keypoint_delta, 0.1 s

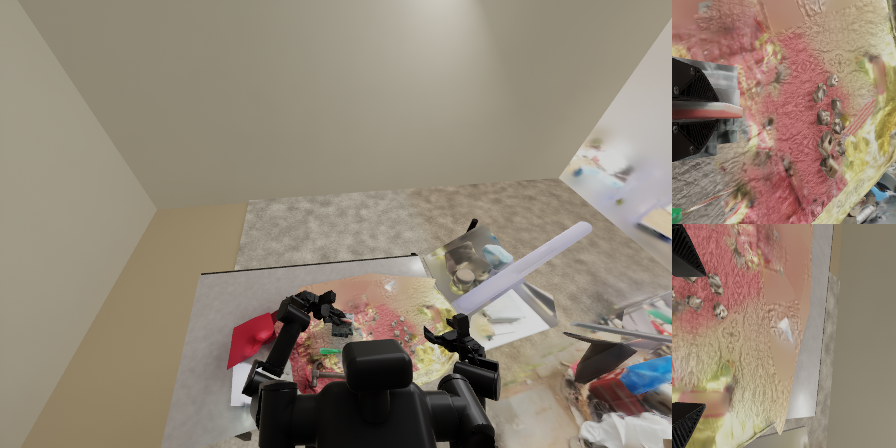R 399 1099 492, -25 60 76, 96 2 30, 103. L 16 1194 550, 71 70 -7, -10 0 -100, 15. Camera 1276, -1 71 71, 100 1 0

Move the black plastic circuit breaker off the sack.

L498496501502500515499500485
